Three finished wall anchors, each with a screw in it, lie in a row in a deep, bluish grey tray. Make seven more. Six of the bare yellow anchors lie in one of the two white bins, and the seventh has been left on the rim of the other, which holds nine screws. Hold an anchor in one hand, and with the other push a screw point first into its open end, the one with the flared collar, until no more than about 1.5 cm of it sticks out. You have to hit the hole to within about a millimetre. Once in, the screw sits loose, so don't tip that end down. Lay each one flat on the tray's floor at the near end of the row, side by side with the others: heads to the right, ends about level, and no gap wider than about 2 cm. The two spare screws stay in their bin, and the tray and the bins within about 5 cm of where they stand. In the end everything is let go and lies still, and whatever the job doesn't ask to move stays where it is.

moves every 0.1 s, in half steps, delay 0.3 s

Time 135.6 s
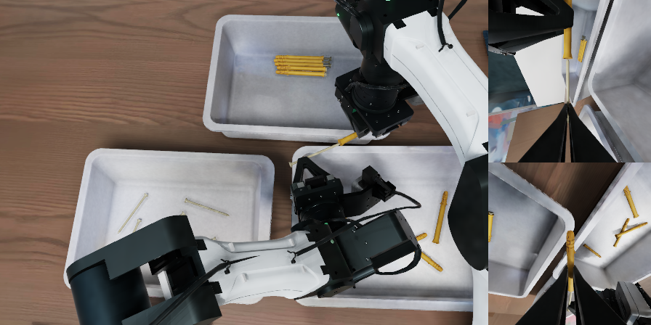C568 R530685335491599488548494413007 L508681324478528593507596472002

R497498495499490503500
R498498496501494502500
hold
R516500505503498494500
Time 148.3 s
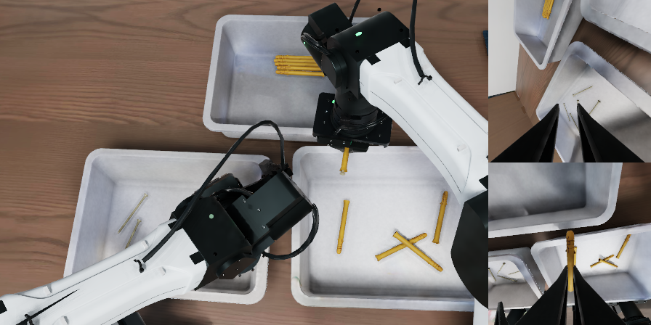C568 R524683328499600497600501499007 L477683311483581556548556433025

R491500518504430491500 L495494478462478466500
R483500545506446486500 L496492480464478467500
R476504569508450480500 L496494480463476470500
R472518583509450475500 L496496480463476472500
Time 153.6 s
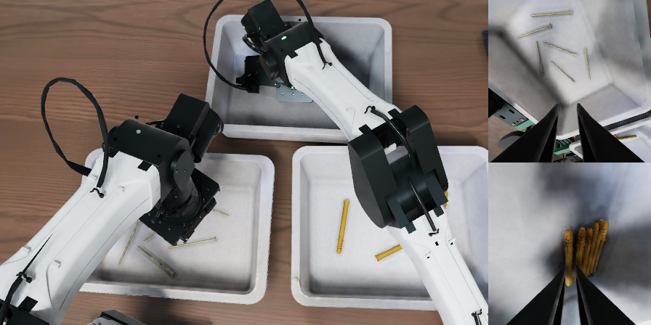C568 R511715379517590540507458590014 L464688301499600498555502583025

R494398506514498509500 L498522501505440509500
R498376488511490508500 L496548497503444510500
R501360468506480506500 L495566496501448511500
R503380462501480506500 L494560494498458510500
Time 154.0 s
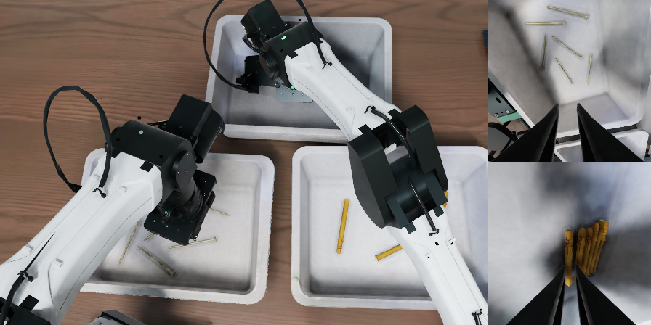C568 R510714379517590541507457590014 L465689302498600499531502595025

R503398451496474505500 L494546494500470509500
R506418438492470502500 L496538497502480508500
R509420427488466499500 L496538497502484508500
R504428448492474502500 L495526496501490506500
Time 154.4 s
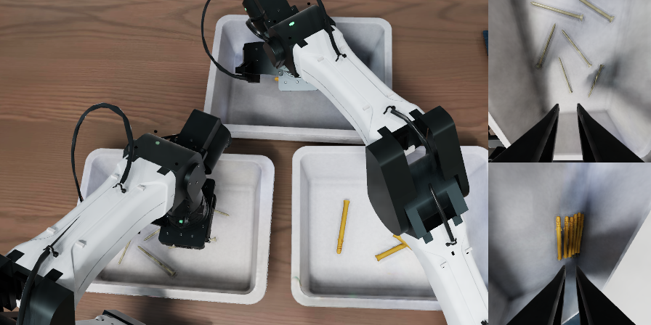C568 R511697376513589545501455589014 L465699301496600498510503599025

R505438441493468504509 L495512496501494506500
R507456424489462501509 L497504499503496505500
R506464431492466502505 L498502501503498505500
R505462432493462504507
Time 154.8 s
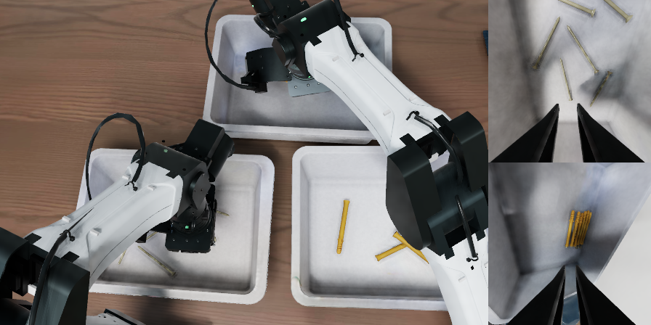C568 R513690367509591540487461591018 L464704301495600497505503600025

R505466420492458502507
R505472429492464502500
R503470428494460501500
R504474418491456500500
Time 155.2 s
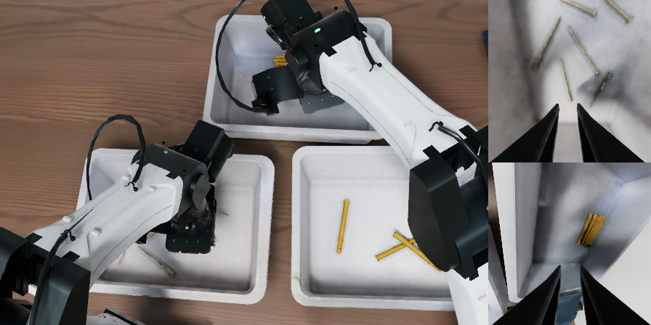C568 R516689356505594534471469590029 L464705301495600498504502600025

R503476428493464499500
R502474427493460499500
R506478413492456498500
R503482421493462499500
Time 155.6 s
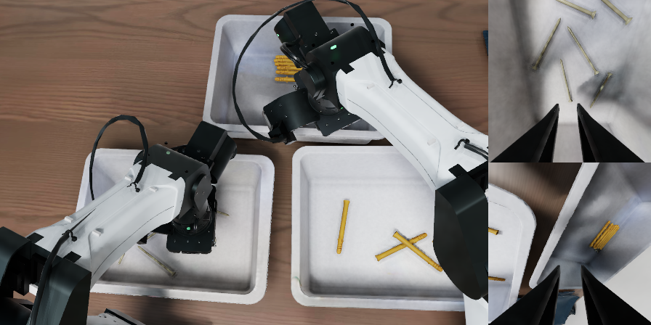C568 R519688347502596529455475585029 L464705301493600499504502600025

R502480418493460499500
R504482410489456497500
R501486420492462498500
R502492418492460498500
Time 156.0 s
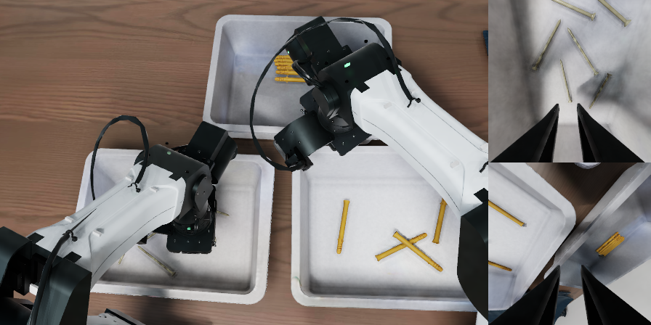C568 R521687338500597526440479577029 L464705301492600499504502600025

R507504410491456496500
R505504420492462498500
R505520427495464498500
R504536430495466498500
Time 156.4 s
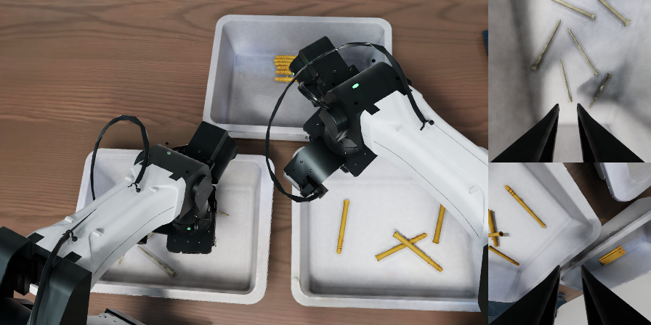C568 R523687326500598521426486566029 L464705301492600499504502600025

R505546429494468497500
R500530445496474500500
R499524460498482501500
R496522471500486504500
